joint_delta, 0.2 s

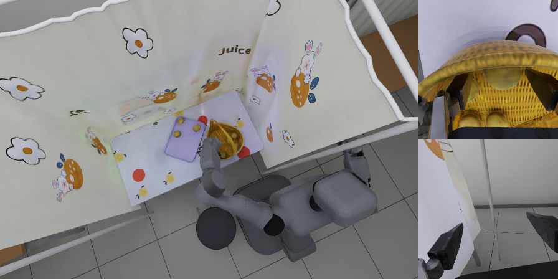R joints -98 64 74 135 40 -34 -24, 418 -328 233, 93 26 -26, 27 -96 0, 88. L joints 115 56 -46 -96 113 -17 -35, 464 280 32, 4 -12 -99, 98 19 1, 69. Camera 233 404 1470, 22 -8 -97, -40 -92 -1

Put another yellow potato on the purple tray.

L507502498505499502502459
